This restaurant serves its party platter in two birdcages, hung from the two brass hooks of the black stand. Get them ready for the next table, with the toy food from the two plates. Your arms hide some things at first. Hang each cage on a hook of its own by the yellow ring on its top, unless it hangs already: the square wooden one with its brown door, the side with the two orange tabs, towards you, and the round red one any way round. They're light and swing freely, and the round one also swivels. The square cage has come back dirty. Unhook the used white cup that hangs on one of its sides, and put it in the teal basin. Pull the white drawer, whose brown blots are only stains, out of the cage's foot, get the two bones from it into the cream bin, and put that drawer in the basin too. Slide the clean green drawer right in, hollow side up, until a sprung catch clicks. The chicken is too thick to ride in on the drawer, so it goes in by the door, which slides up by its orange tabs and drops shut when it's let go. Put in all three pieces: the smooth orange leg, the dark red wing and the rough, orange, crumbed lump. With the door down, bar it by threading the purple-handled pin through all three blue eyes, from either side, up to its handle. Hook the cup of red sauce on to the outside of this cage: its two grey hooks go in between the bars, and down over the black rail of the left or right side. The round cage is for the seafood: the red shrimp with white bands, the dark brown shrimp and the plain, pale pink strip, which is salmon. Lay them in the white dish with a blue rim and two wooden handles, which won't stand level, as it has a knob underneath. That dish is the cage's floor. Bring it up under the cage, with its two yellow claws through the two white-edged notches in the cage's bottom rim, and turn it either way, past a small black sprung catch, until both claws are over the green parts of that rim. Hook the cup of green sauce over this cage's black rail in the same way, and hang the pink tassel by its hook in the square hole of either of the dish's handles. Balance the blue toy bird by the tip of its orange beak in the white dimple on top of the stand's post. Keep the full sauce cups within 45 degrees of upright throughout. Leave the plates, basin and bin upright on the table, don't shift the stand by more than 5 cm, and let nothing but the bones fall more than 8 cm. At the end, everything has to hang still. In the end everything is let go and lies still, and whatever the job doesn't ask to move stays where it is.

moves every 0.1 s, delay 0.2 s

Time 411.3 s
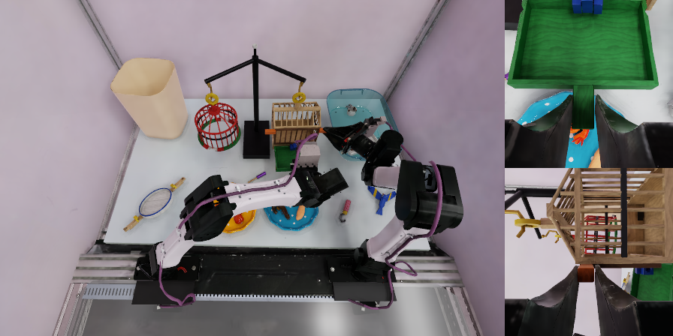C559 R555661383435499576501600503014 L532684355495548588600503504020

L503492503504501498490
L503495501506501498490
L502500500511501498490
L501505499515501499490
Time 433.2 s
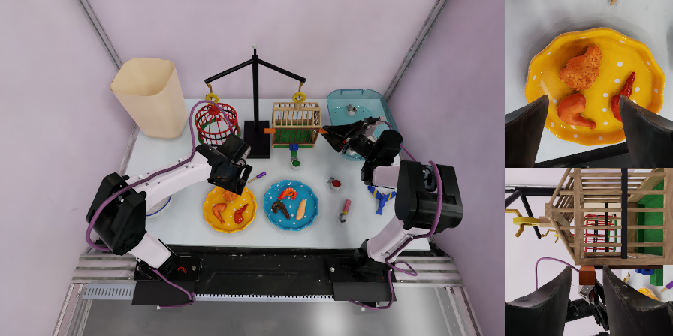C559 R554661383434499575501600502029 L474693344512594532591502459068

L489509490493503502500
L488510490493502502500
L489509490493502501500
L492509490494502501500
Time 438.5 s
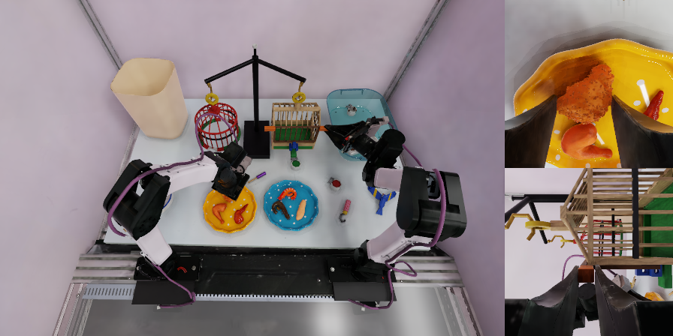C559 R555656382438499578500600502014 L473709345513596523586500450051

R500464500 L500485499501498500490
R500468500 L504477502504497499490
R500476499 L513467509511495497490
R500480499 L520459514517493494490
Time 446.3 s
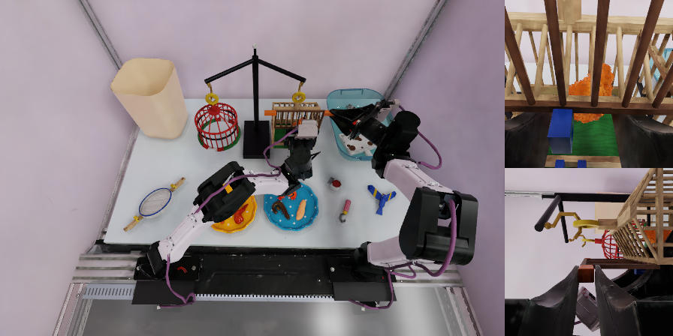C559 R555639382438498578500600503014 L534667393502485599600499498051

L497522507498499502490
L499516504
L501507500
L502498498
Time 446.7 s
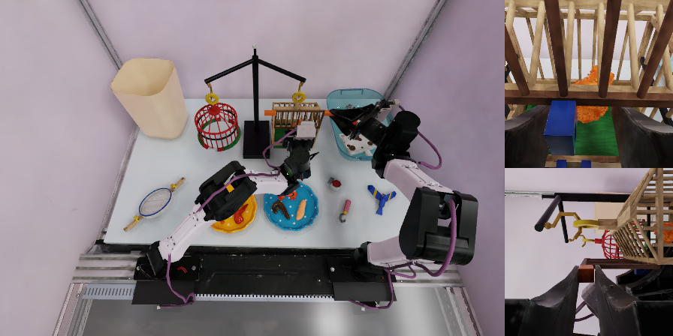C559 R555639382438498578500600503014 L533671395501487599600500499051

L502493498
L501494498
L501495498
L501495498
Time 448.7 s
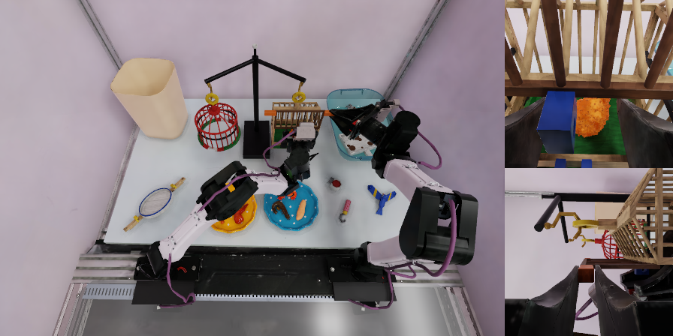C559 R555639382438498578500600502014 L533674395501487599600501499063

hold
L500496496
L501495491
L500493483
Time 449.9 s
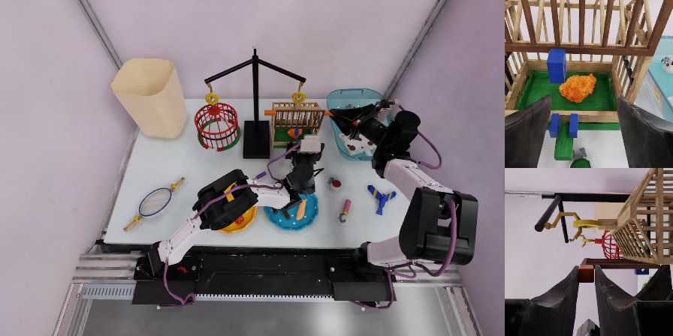C559 R555639382438498578500600502014 L535670379505487599600498495063

L472500473495516509509
L470506479493520511509
L470513482492523514506
L471519484491525515500
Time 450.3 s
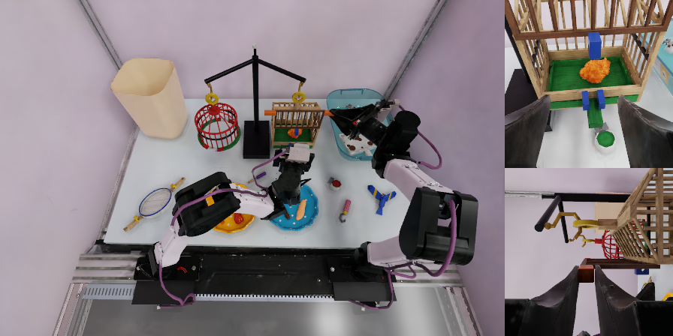C559 R555639382438498578500600502014 L526668369515491598599505485068

L470524485490525516500
L472528482489526517500
L473530479489527518500
L473531477489527518500
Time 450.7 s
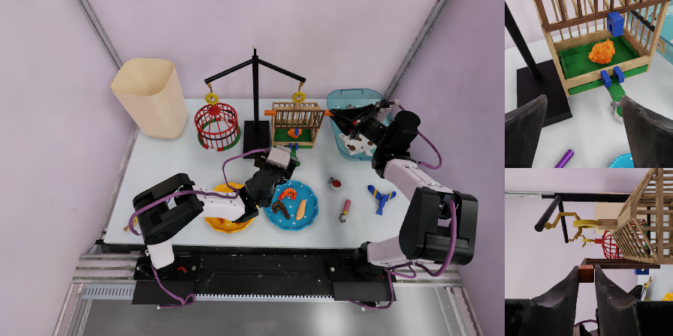C559 R555639382438498578500600502014 L515668365536500593592514464071

L472533476489527518500
L471534476489528519500
L470536474489528520500
L470538473488529520500
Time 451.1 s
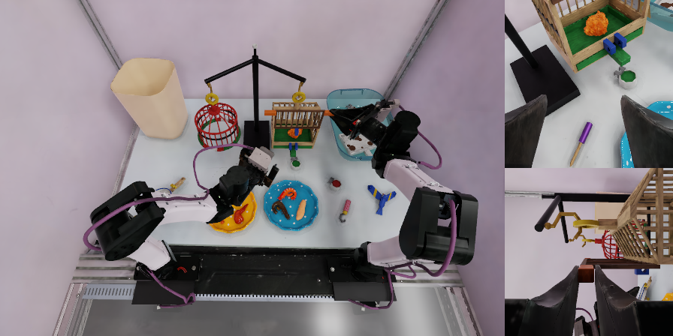C559 R555639382438498578500600502014 L505670360555512582580519443071

L469539470488530521500
L468541469487530521500
L467543466487530521500
L467544464486531520500
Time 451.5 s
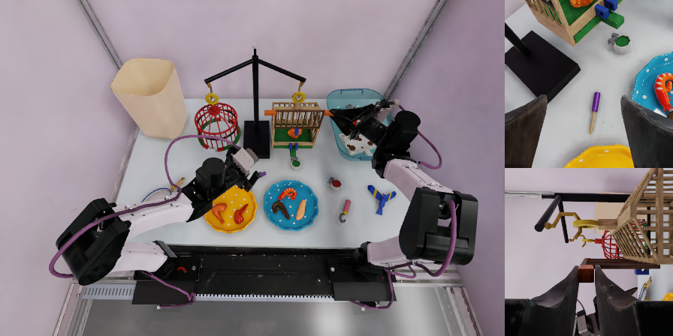C559 R555639382438498578500600502014 L494673356570525567563523426071

L467544463486531519500
L467540463486531518500
L469532464487531516500
L471525465489531513500
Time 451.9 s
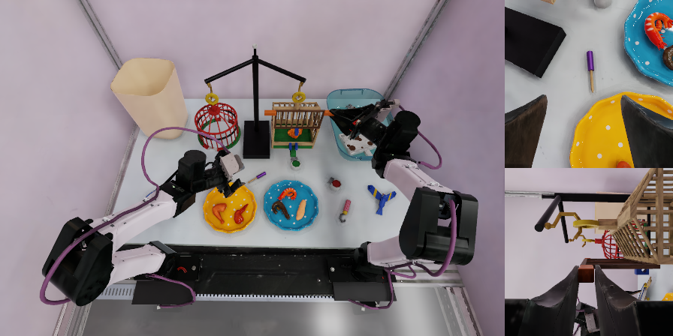C559 R555639382438498578500600502014 L482680350577543548541524412071

L472524465489531512500
L472528464487531512500
L472532463485530512500
L473532463485529511500
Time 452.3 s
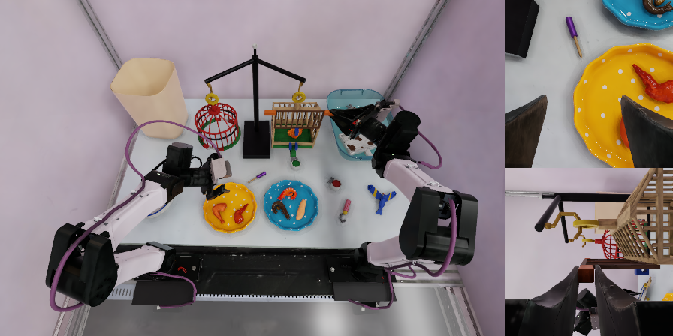C559 R555639382438498578500600502014 L472683346579555528518523404071

L481526465487523507500
L484523467488521505500
L486520470488519504500
L486518475488517503500
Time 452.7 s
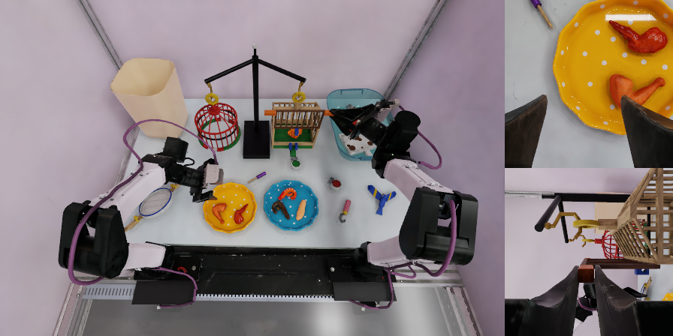C559 R555639382438498578500600502014 L464689341575566507495516401071

L489516479489514502500
L491515479490512502500
L491514480490510502500
L490514481490509503500
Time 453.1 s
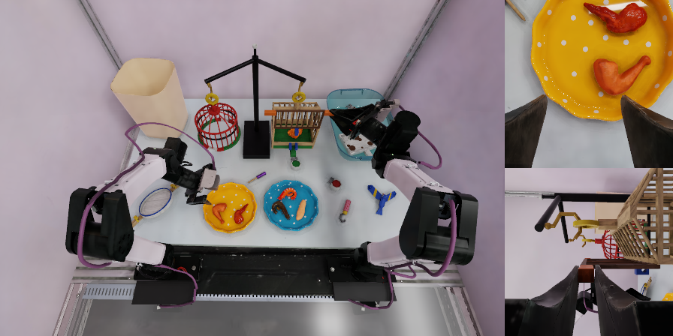C559 R555639382438498578500600502014 L461692338572569494481511402071

L489514483490508503500
L490514483490507503500
L491513483490507503500
L491514483490507503500
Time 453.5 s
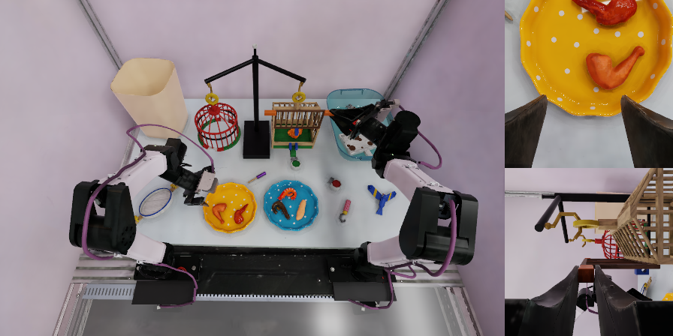C559 R555639382438498578500600502014 L459694337570570489475510404071

L492512484490505503500
L493510485490504502500
L495508485491502501500
L496508486491502501500
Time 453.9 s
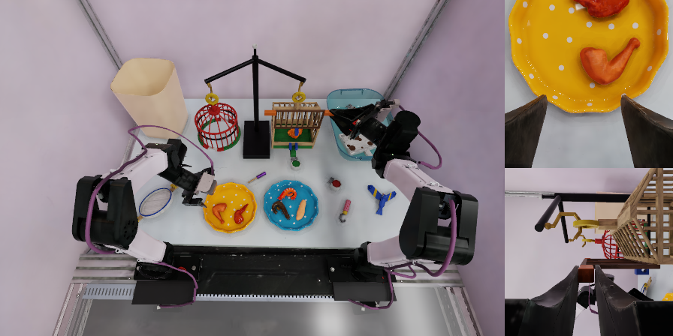C559 R555639382438498578500600502014 L458696336568572485470509405071

L496508485491501501500
L496508485491501501500
L497507486491501501500
L498505489493501501500
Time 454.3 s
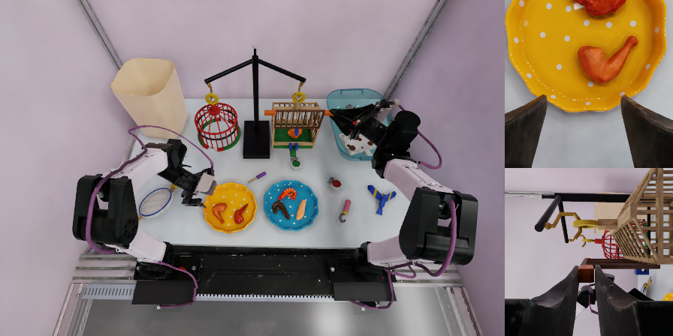C559 R555639382438498578500600502014 L457696336568572483469507405071

L499503492496501500500
L500501496
hold
hold
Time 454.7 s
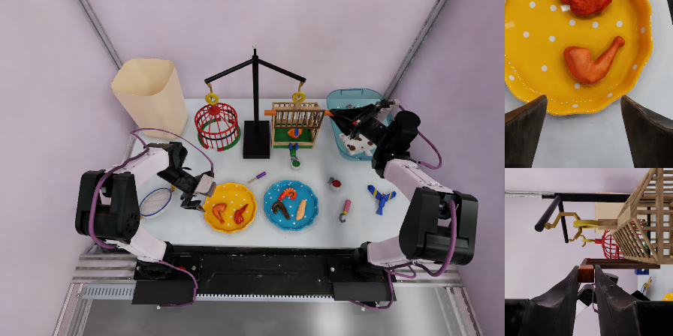C559 R555639382438498578500600502014 L457697333567571478468501405071

hold
L502502499
L504505497
L508510496500501500500
L512515496
L515517498
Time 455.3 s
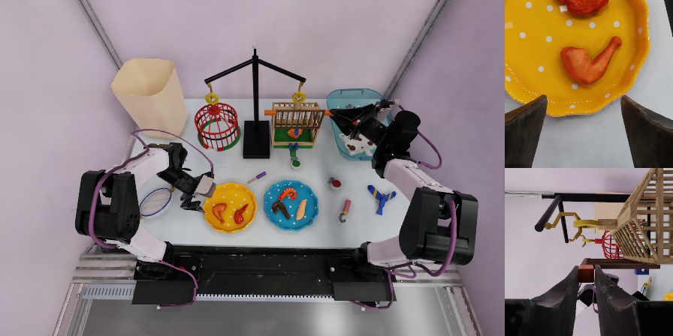C559 R555639382438498578500600502014 L456698332567571477467500405071

L515518499
L513516501
L511512504
L510510504
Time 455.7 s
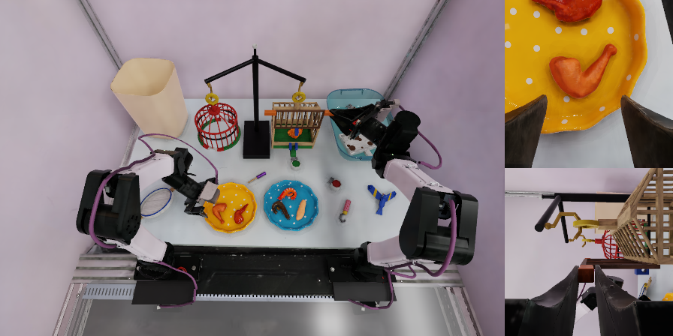C559 R555639382438498578500600502014 L459703329566571475465499406071

L510509504
L511509502
L510508501
L509507501
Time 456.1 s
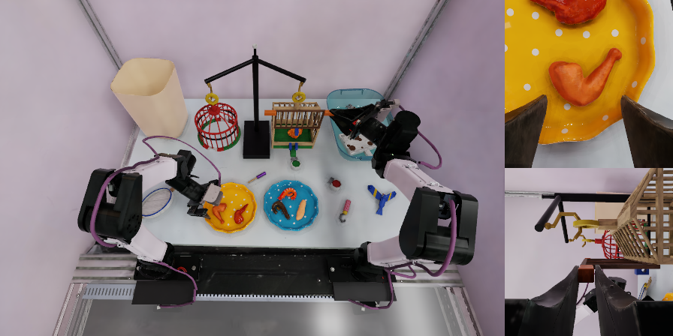C559 R555639382438498578500600502014 L461706329566572476466500406071

L508507501
L507505501
L506505501
L505503500
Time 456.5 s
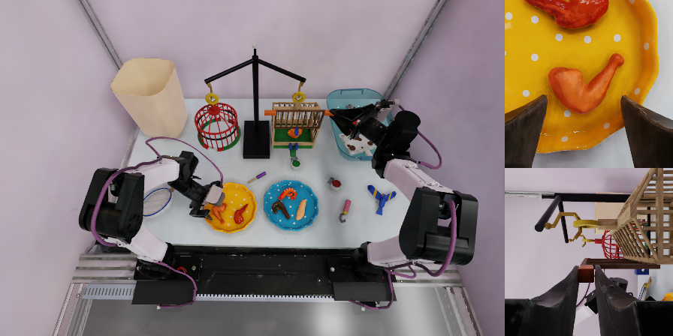C559 R555639382438498578500600502014 L462707329566571477466500406071

L504503500
L504503500
L504503500
L504502500
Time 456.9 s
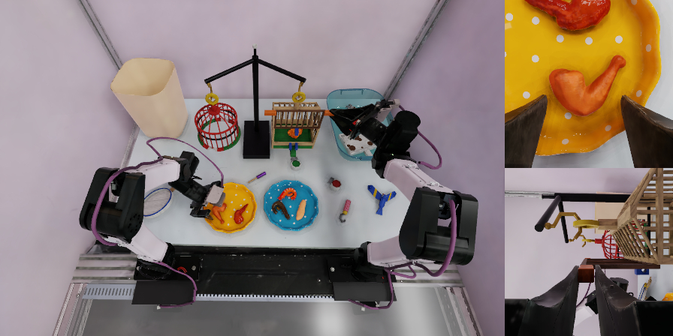C559 R555639382438498578500600502014 L462708329566571477467500406071

L502501500
hold
hold
hold
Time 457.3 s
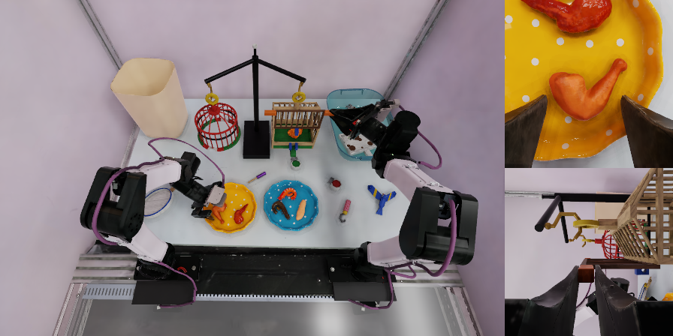C559 R555639382438498578500600502014 L463708329566571477467500406071

L502500500
L503499499
L505499499
L506499498
L505499499
L503499500
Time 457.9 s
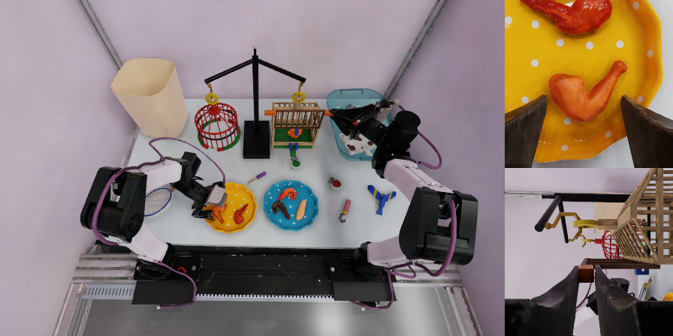C559 R555639382438498578500600502014 L464708329566571476467499405071

L501499501
L501499501
L501499501502501499460
L501499501502501499460
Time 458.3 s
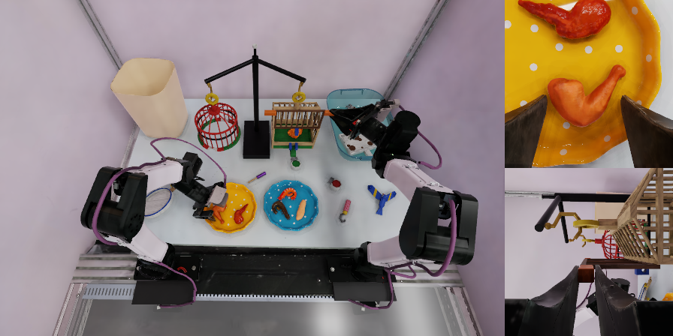C559 R555639382438498578500600502014 L464708328566571476468498405071

L500499502502501500460
L500499502502501500460
L500499502502501500460
L500499502502501500460
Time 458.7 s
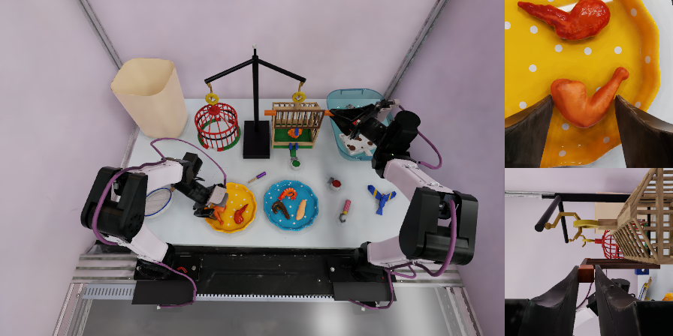C559 R555639382438498578500600502014 L465708328567570476468498405059

L500495501
L500491500501500500490
L502483503501498499490
L504476505500495498490
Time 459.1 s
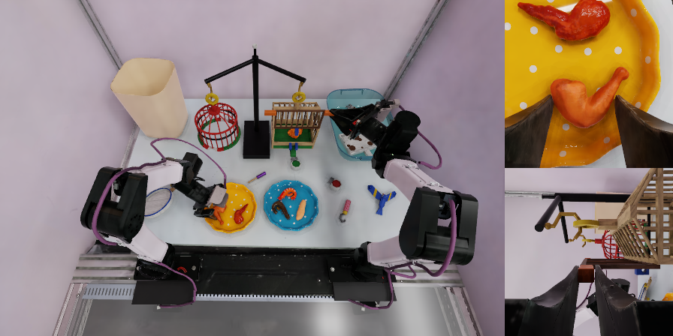C559 R555639382438498578500600502014 L465708328567570476468499405059

L510468511502490496490
L515462516503485494490
L522460520505480491490
L527462522505476487490
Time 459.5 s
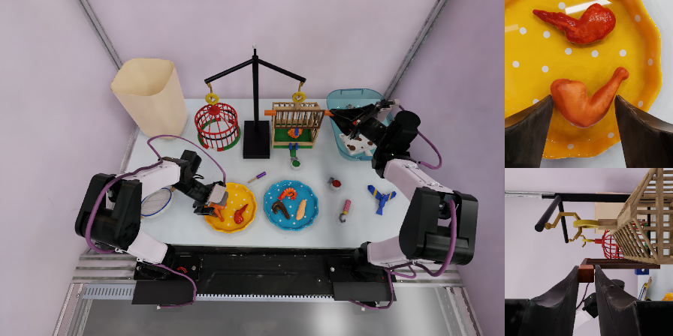C559 R555639382438498578500600502014 L466704330568571481470504405059

L530467522505474485490
L531472521504473484490
L531473525505472483490
L530473531507471483490
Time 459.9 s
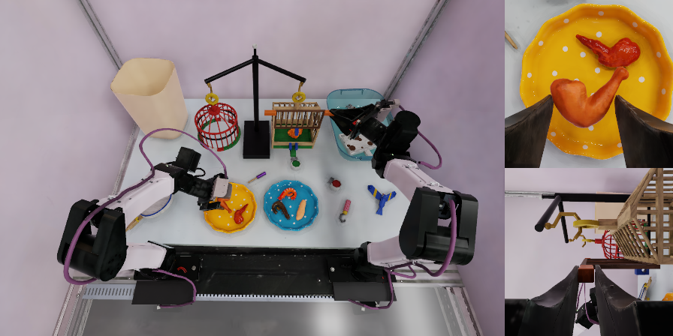C559 R555639382438498578500600502014 L472695334576565501488515402059

L529473535509469483490
L528472538510468483490
L528470539511468482490
L527467542512467481490
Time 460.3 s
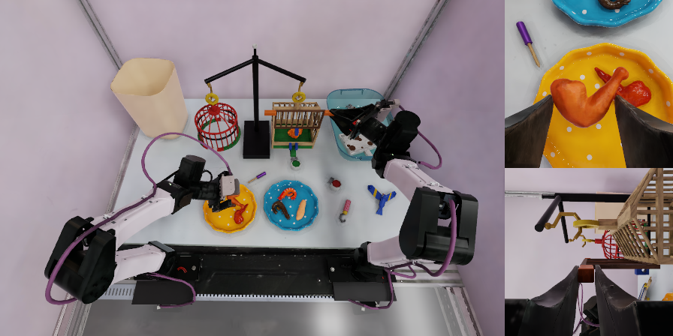C559 R555639382438498578500600502014 L480692336581557517508519402059

L526466542513467480490
L525468542512466480490
L523472540511466480490
L522471540511466479490
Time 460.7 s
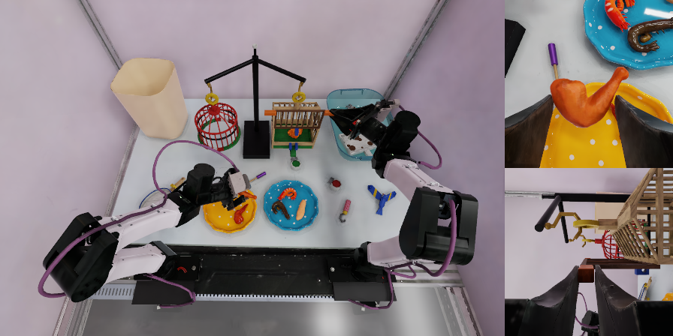C559 R555639382438498578500600502014 L488688340580545539531525408059

L521469539511466479490
L520468539511466478490
L521465538512466478490
L523460540513466477490
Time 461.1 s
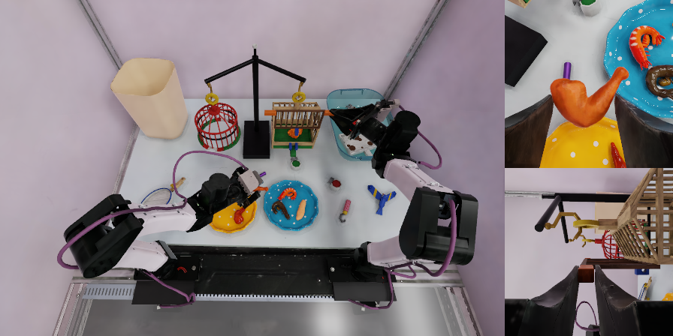C559 R555639382438498578500600502014 L497688346571534562556526421059

L525457539514466476490
L524458537514466476490
L522462535513466477490
L521465533512466477490
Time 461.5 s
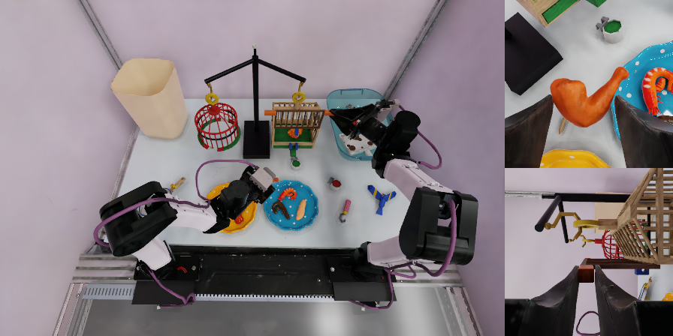C559 R555639382438498578500600502014 L506686352557522579574527439059

L520466531512467477490
L520468529512468478490
L519471526510470479490
L516475523509473481490
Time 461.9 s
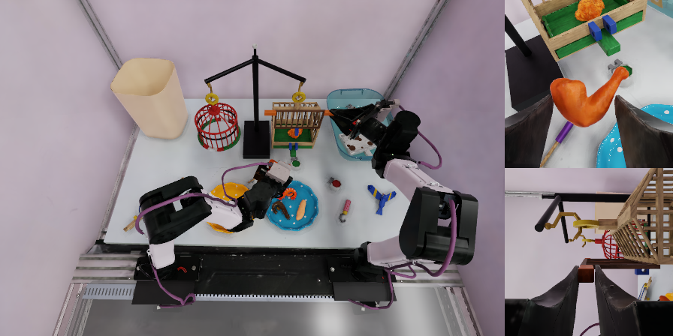C559 R555639382438498578500600502014 L515681359541508591588523459059

L511479519507477484490
L508483516506481487490
L505488512505485490490
L505490510504488491490
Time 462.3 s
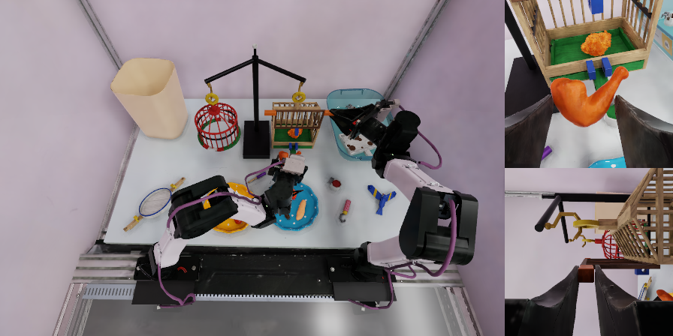C559 R555639382438498578500600502014 L524676365520495598597512480059

L505492508503490492490
L505493508503491493490
L503494506502493494490
L503496506502494494490
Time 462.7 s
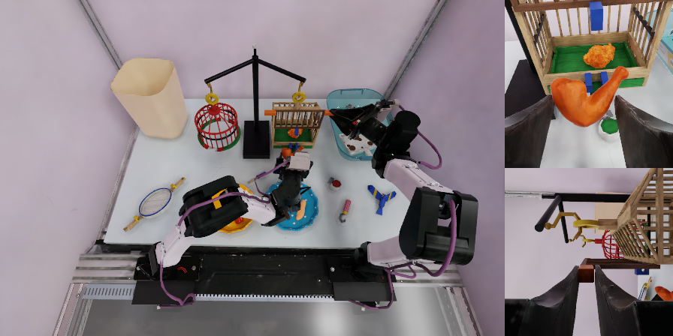C559 R555639382438498578500600502014 L526674368509490599599507492059

L504497506501494494490
L506496506502494494490
L504497505501495495490
L501499503501496496490
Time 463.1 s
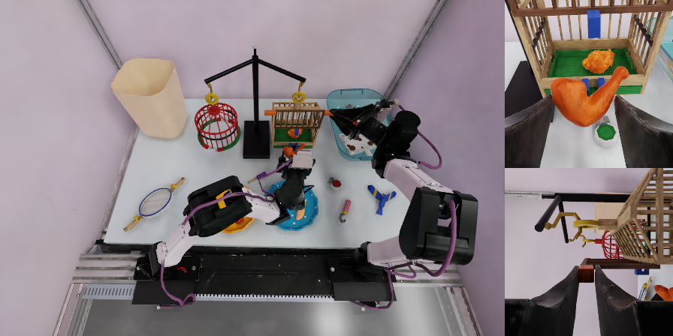C559 R555639382438498578500600502014 L528673369505489599600504495059

L499499503501497496490
L499499503501497496490
L500499503501497496490
L500500503500497497490
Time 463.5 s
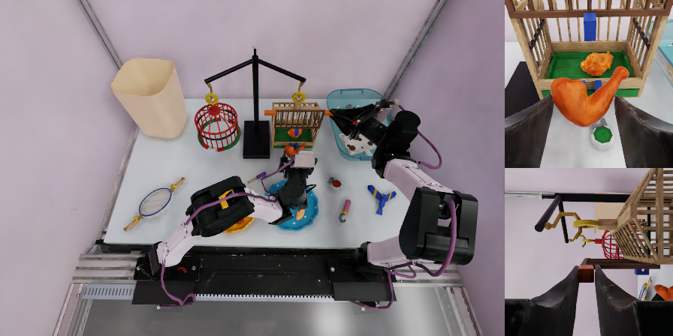C559 R555639382438498578500600502014 L529672369504488599600503497059

L500499502
L499499501
hold
hold
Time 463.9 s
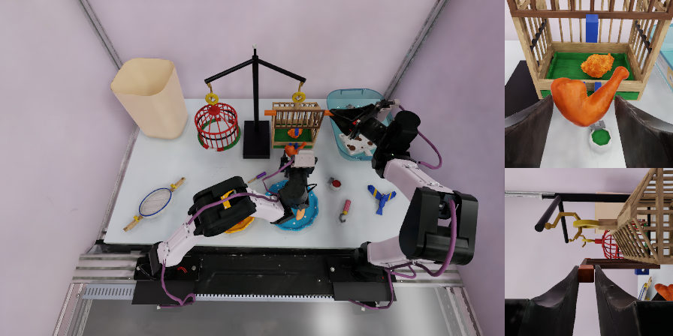C559 R555639382438498578500600502014 L529672369501487599600501499059

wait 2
L499500507
L498500514
L499499523
L499500531
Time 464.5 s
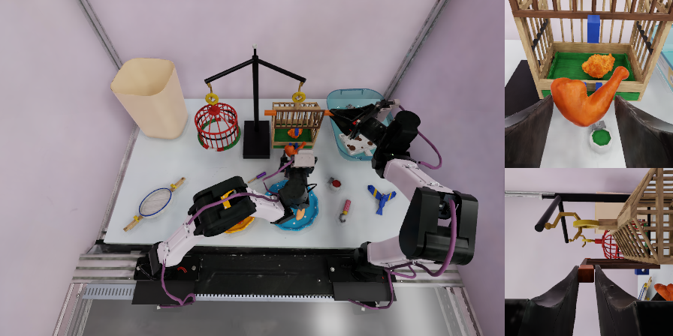C559 R555639382438498578500600502014 L529672370500487599600500500059

L501502535499502502490
L503505533499503503490
L506506529499504503490
L507506526499505503490
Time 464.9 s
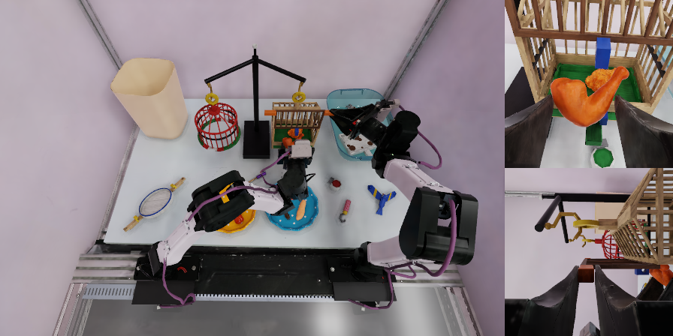C559 R555639382438498578500600502014 L527670378498487599600498502058

L507507524499505503490
L505507523499504503490
L505508522499503502490
L505508519499503502490
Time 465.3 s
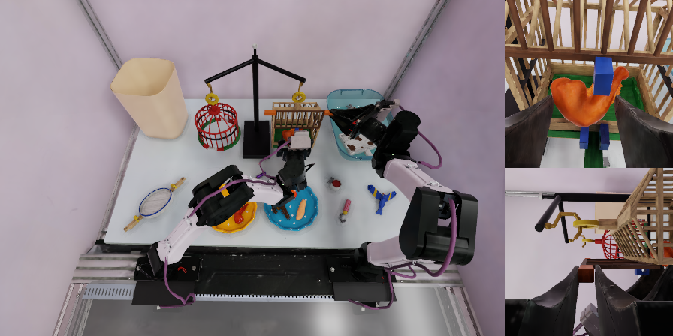C559 R555639382438498578500600502014 L528671384499487599600499501058

L504508515499503502490
L504507513499503502490
L503505512499503502490
L503504513499503501490
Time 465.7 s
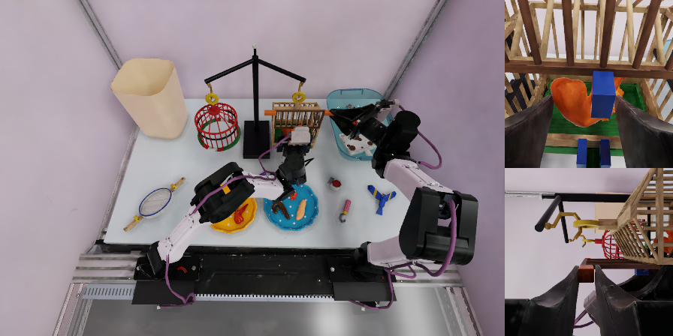C559 R555639382438498578500600502014 L528672390499487599600499501058

L502504511
L502504511
L503504510
L503504508
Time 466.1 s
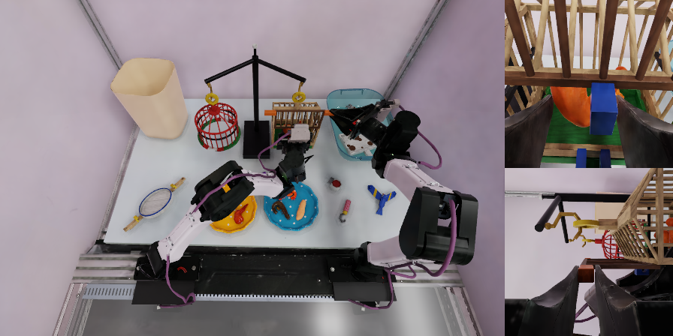C559 R555639382438498578500600502014 L528672393500487599600500500058

L502504506
L502504505
L502504504
L501504504
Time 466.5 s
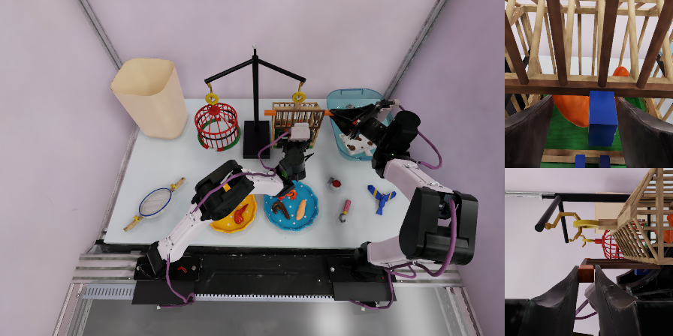C559 R555639382438498578500600502014 L529672394500487599600500500058

L501504504
L501503504
L501503503
L501502501
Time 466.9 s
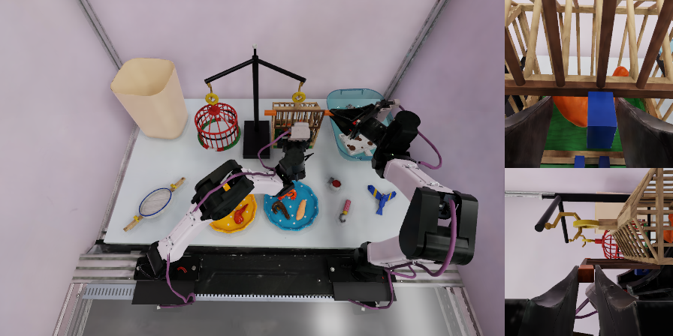C559 R555639382438498578500600502014 L529673394501487599600500499058

hold
hold
hold
hold
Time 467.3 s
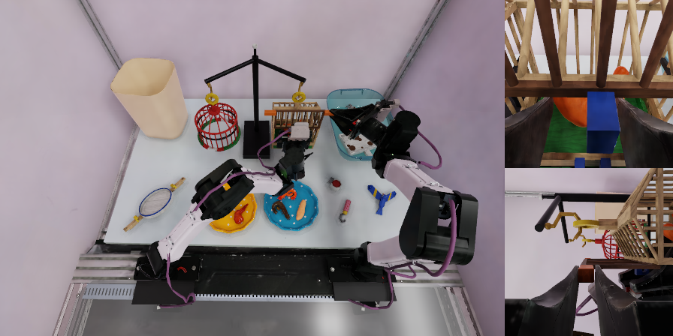C559 R555639382438498578500600502014 L529674395502488599600501498058

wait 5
L500499499500499500514
L500499499500499500513
L500499500500499500512
hold
hold
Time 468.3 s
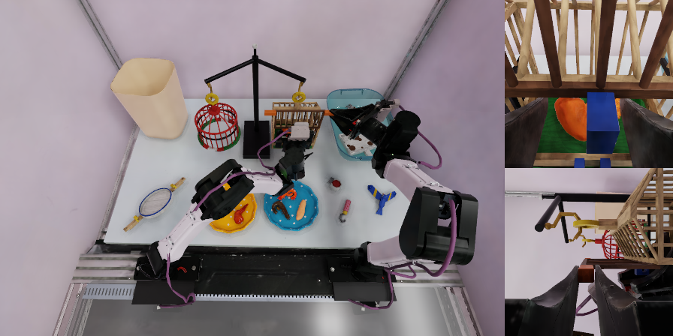C559 R555639382438498578500600502014 L529673395502488599600501498069

hold
L499501499
hold
hold
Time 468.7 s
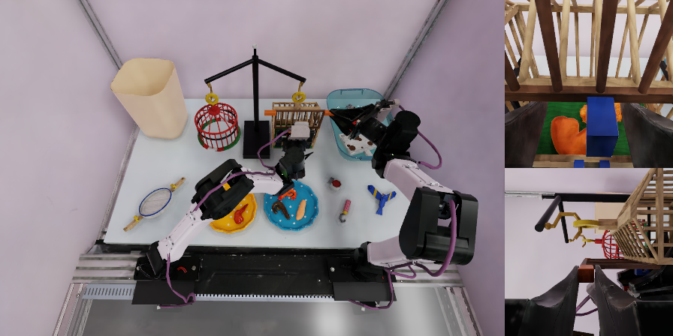C559 R555639382438498578500600502014 L529673395502488599600500498070

L499496496501500500500
L499491492502500498500
L498489484
L496487476502499498500
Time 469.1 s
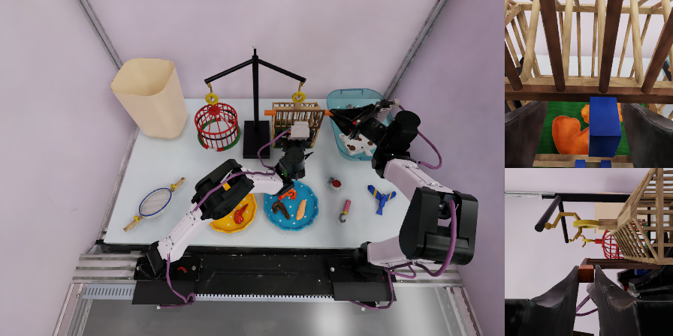C559 R555639382438498578500600502014 L529673395501488599600500499070

L497490463500499498500
L497486455500500497500
L497477465501500495500
L494480464499501495500
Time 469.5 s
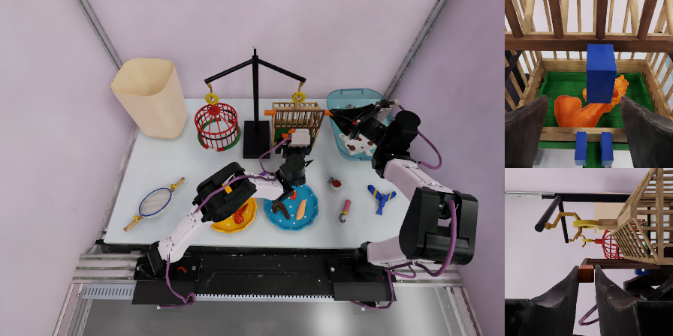C559 R555639382438498578500600502014 L529677391501489599600502500070

L490484465496501495500
L488488471496500496500
L484492470492500495500
L482497467489501495500
